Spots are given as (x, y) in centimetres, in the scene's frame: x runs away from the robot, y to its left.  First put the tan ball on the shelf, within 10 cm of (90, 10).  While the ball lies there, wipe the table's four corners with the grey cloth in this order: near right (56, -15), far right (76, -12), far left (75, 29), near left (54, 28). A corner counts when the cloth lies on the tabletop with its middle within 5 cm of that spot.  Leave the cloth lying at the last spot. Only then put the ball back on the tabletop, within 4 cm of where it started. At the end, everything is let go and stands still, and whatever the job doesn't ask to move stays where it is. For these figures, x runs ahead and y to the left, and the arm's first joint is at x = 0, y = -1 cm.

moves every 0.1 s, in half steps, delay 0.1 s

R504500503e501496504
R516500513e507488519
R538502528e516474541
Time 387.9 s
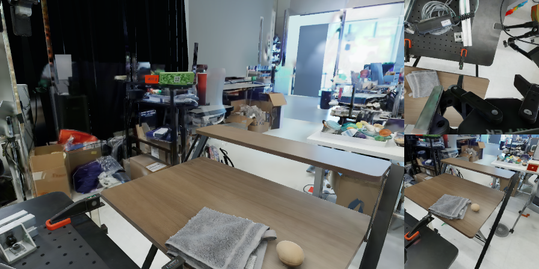C517 R422493355489599505416488553089e381412244

R566504546e528458569
R600510564502502500500e545442600
R632518577e565432629
R663532586e588430655
R689550587498502502500e611434673
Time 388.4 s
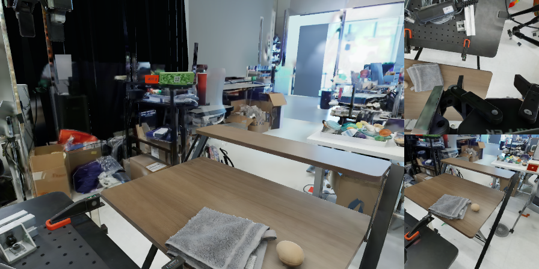C517 R434495362490599508417487554089e385407253

R714572583e633448686
R734596572496502499500e655466690
R750620556496502499500e674490686
R684594540e637502636
R688608525494502497500e644520627
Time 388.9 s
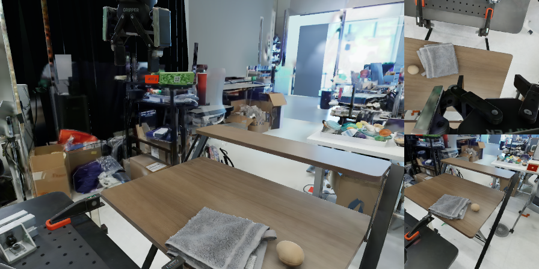C517 R475511373490599508419487557089e408400283

R699624508495500495500e650540618
R721648485493500491500e665560614
R670618485495500495500e630552587
R671638467495500495500e638568578
R666646457495498493500e639582568
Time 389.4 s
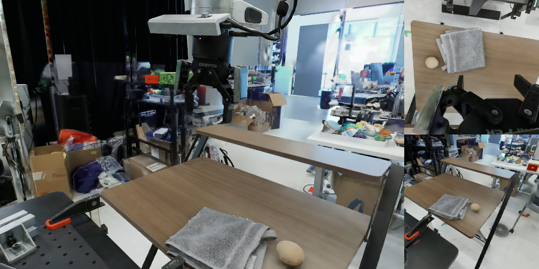C517 R503532370492600506420490560089e430406300

R671662437493498491500e643596560
R666670420491496493500e642606550
R646664417491496495500e629608540
R622644428493496495500e609600529
R595612446495494493500e582584519
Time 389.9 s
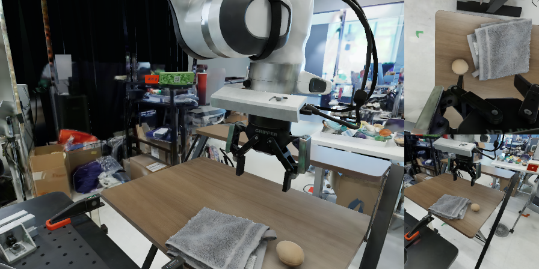C517 R530564353495600501421495561089e453421308

R570572468495494493500e555558512
R547534487497494493500e529534508
R532508501499496496500
R524496504501496496500
R520492503
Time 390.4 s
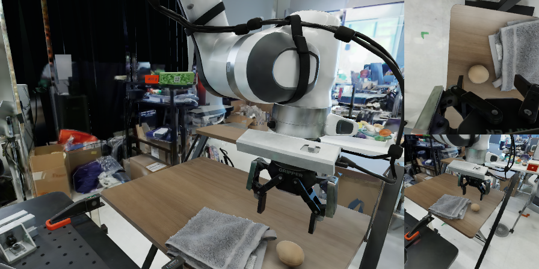C517 R537574349496600499420497560089e462429310

R516494500
R514496500
R512498500
R509500497
R505502497
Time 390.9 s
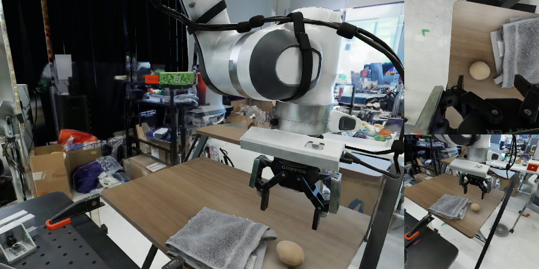C517 R538573349497600499420498559089e462430310

R503502496
hold
hold
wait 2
R505520505500498500492
R513542510500496500492
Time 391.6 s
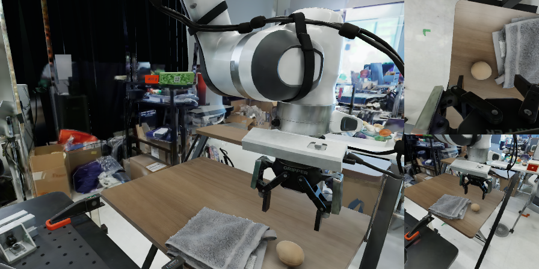C517 R539573349497600499419498559087e463431310

R516564513500494500486
R518574515500494498493
R516564515500496498494
R512556514
R510544514
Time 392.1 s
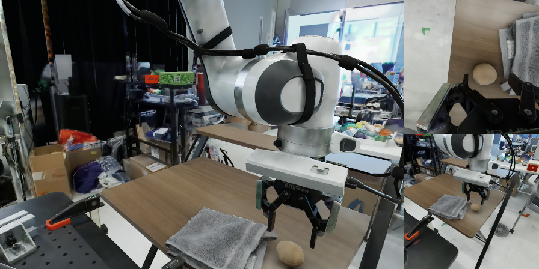C517 R541584350497600498418499557073e467437313

R508536513
R506526511
R504522511
R502520510
R502520510
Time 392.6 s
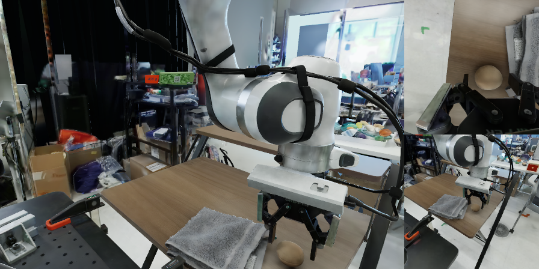C517 R542590350497600498417499556073e469442314

R500520510
R500520510
R500520510
R500514510
R500508510
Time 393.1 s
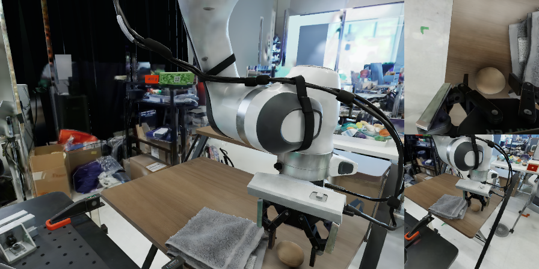C517 R542593350497600498417499556073e470444315

R500504510
R500500510
R499500508
R497500506
R497500504
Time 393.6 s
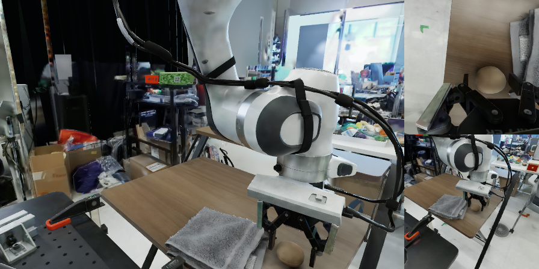C517 R542593351498600498417499556073e470445315

hold
hold
hold
hold
R498500498502500500460
R498500498502500500460
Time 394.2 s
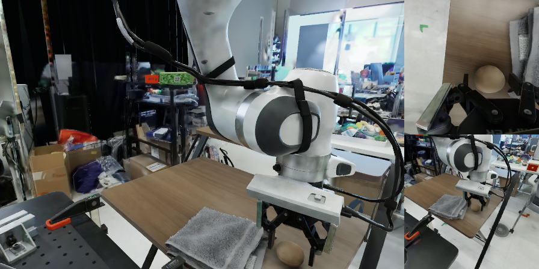C517 R542594351498600498417499556072e470445315

R498500498500500500460
R498500498500500500460
R496500499500500500460
R496500499500500500460
R496500499500500500460
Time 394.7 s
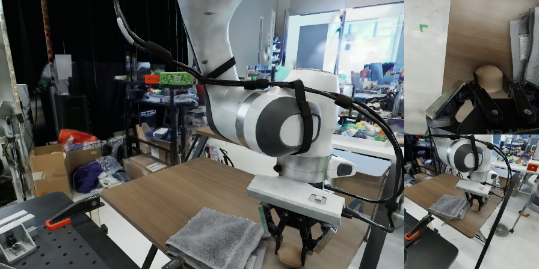C517 R542594351498600499417499556043e470445315

R498498500500500500460
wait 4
R501474504
R505450507
R509424520
R508406528
R501408545502502500490
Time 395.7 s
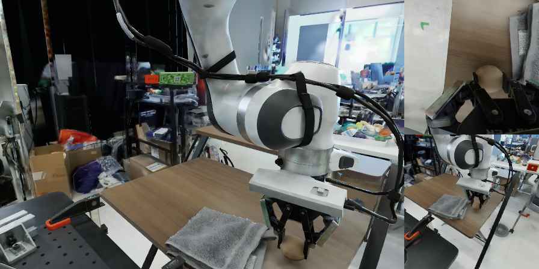C517 R544588353500600500417500556043e469442315

R497416560
R493430572502506500490
R490442579502508498490
R493448584504508499490
R495452584504508499490
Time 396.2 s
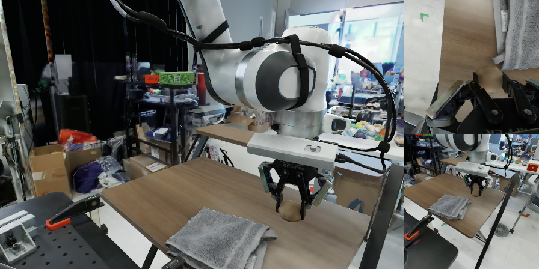C517 R545575366503600504417501556043e465437316

R499452585504508499490
R501450583504510499490
R501450585504510499490
R501448585504510499490
R501448585504510499490
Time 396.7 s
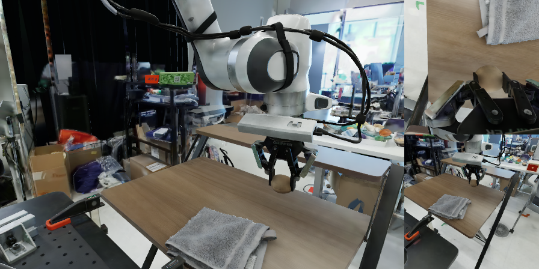C517 R545569381507599507418502557043e462437320

R501450587504510499490
R503450585504510499490
R503452585504508501490
R505454586504508499490
R507458588504508499490
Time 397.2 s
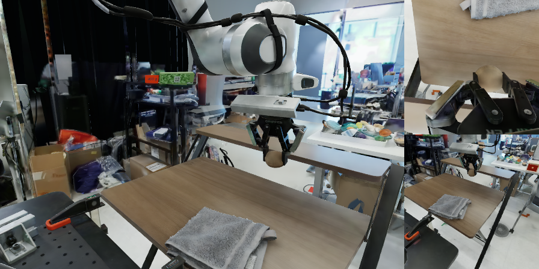C517 R545559398511599512419502559043e459437324

R507464590504510499490
R508468592504510499490
R510476595505508497490
R512480597505508497490
R512488597505508497490
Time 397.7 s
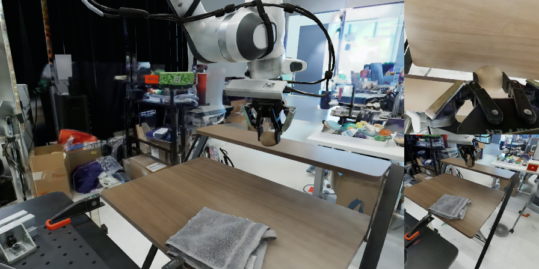C517 R545551414515597517421502561043e457440328

R513492599505506495490
R515498601507506495490
R515504601507506493490
R515508601509506493490
R517512604509504493490
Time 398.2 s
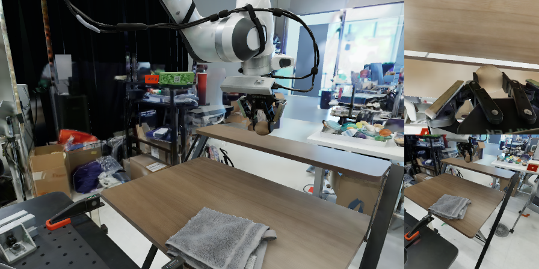C517 R545549431519595523421500562043e457447334

R516514606509504491490
R517516602509504491490
R516514579507504493490
R516524565505504495490
R516528551505504495490
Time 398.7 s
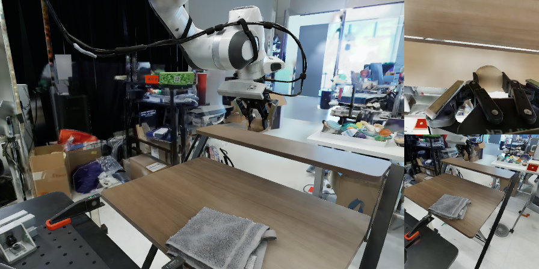C517 R545551446522593530421499562043e457459340

R515530545503504496490
R513524534
R510524528
R507522519
R504522515
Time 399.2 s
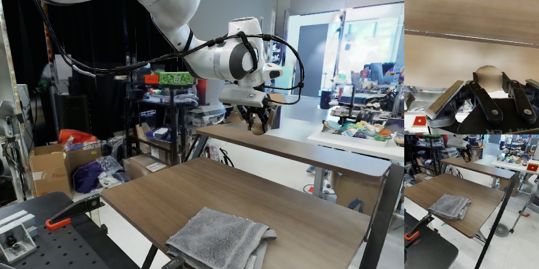C517 R547555451524592532421499562043e457468342

R502522512
R500518510
R500518510
R500520510
R499516508
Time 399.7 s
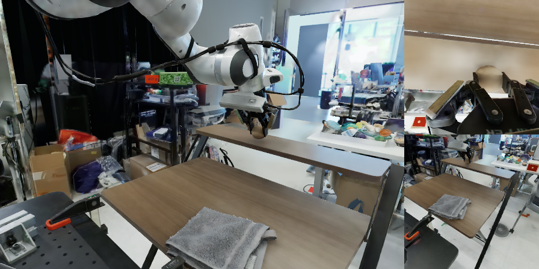C517 R548558452524592532421499562043e458472342

R499512508
R497506506
R497502506
R497502506
R497502506
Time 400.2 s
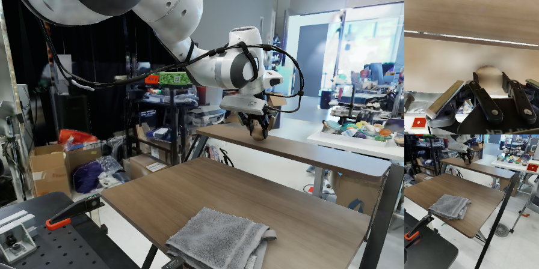C517 R548560452524592532421499562043e458475343

R499502506
R501500504
hold
hold
R505500497
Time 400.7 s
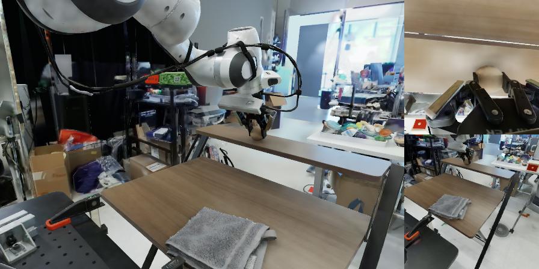C517 R547560453524592530422500563043e457477343

R503500496
hold
hold
hold
R498498498500500500527
R498498498500500500527
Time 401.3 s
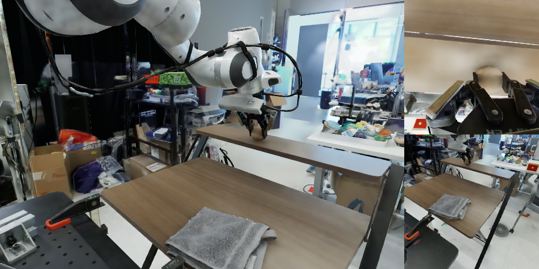C517 R548560453525592530422500563043e457477343

R498498498500500500527
R498500498500500500520
R498500498500500500511
hold
hold
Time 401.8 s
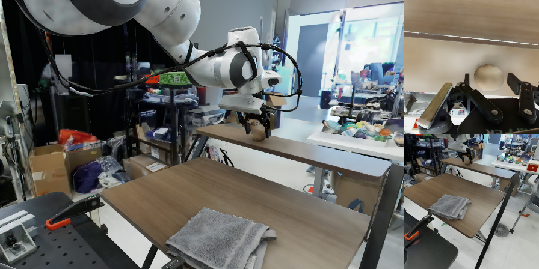C517 R548560453525592530422500563069e457477343

hold
hold
R500496500
R500494500
R500496500
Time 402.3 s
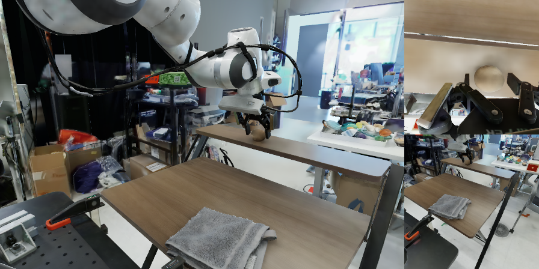C517 R548560453525592530422500563069e457477343

hold
R493478493498500502500
R488456484495500503500
R480436473491500507500
R472422461488500510500
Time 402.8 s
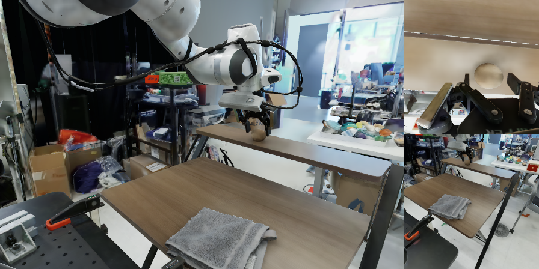C517 R547557452524592530422500563069e457473343

R460434441484500512500
R451450424482498513500
R445474407479496515500
R443494396479496515500
R444504392479494515500
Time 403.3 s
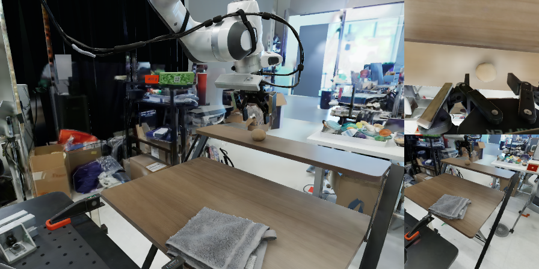C517 R542546442519596523423500564069e455454339

R444508392480492513500
R445510397482490511500
R446508401484490512500
R448510403486490510494
R452512406490490511494
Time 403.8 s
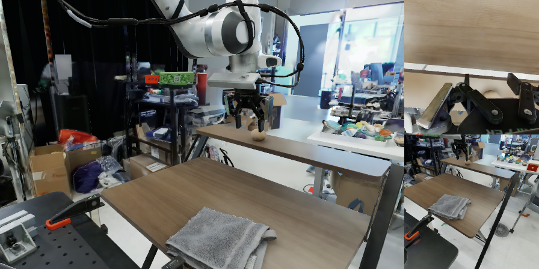C517 R533550424511599513422501562068e452440334

R455512410491490509493
R456514414493490507500
R456514418495490507495
R457514421495488507500
R459512421495488507495
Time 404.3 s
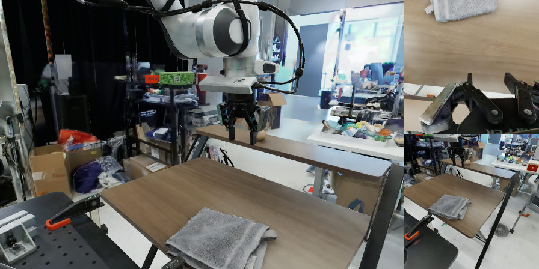C517 R525554407505600506420501560058e450431328

R461510423497490508500
R461510425497490508495
R461510427497490508500
R462510430497490508495
R462510430497490508500
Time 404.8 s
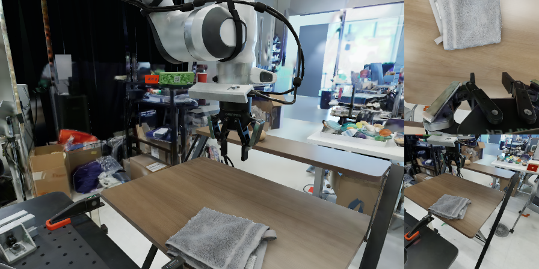C517 R517558390500600500418500558052e448425322

R464510432497490506495
R466510432497490506500
R468510432497490506495
R470510431497490506500
R474512431497492506495
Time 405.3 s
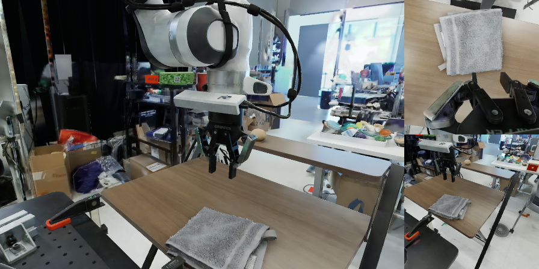C517 R509562376495600496417498556046e446420318

R477512436497492506500
R489506456499492504500
R498512471500492502500
R504516484502492500500
R507522491502492500500
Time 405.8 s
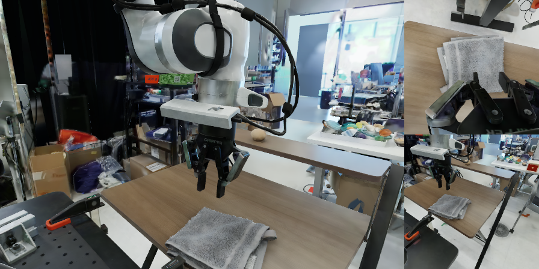C517 R503566364491599493416496555042e445418314

R512518498502494498500
R517518505502494498500
R523520512502494498500
R524522514502494498500
R526526514502494498500
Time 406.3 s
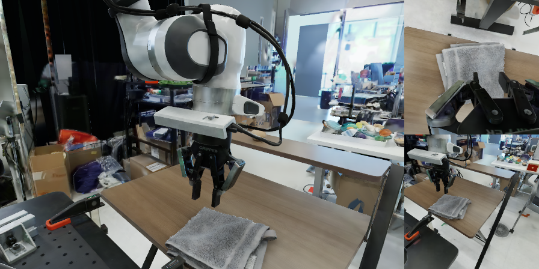C517 R500569361490599492416496554042e445418314

R528524514502494498500
R528526516502494498500
R530528517502494498500
R530524519502496498500
R530520519
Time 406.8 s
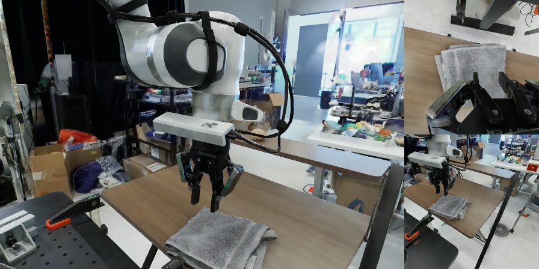C517 R500571360490599492416496554042e446419315

R532514519502496498500
R531512521502496498500
R531510521504496499500
R530510519
R524508516
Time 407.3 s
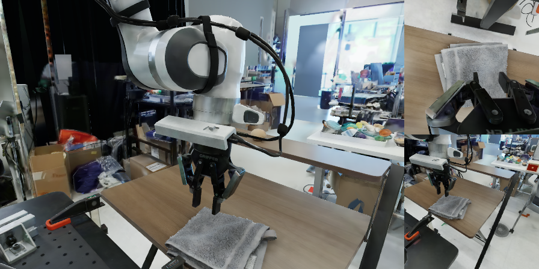C517 R502573361491599492415496553042e447420316

R516506515
R506502511
R499498508
R493496505
R492496501
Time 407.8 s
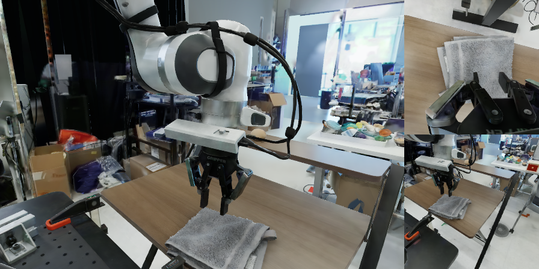C517 R505574363492599493415496552042e449422317

R492496499
R494496497
R494496497
R494496497
R494496497
R494496497
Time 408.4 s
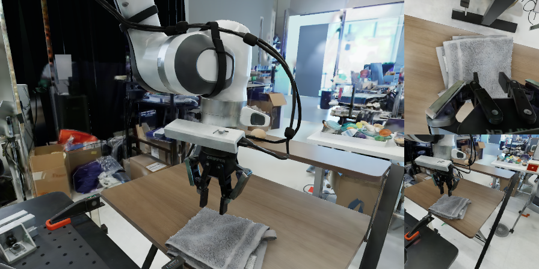C517 R504574363491599493415496552042e449422317

R494496497
R502516498500496500500
R508536499500492498500
R518556501502490498500
R526576504502488498500
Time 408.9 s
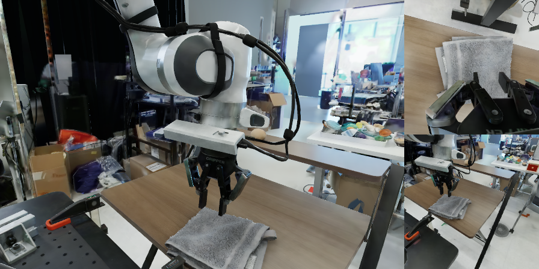C517 R504576362491599493414496550042e451424317

R527586506502490498500
R529586510503492496500
R526578514503494496500
R522568513
R520552513
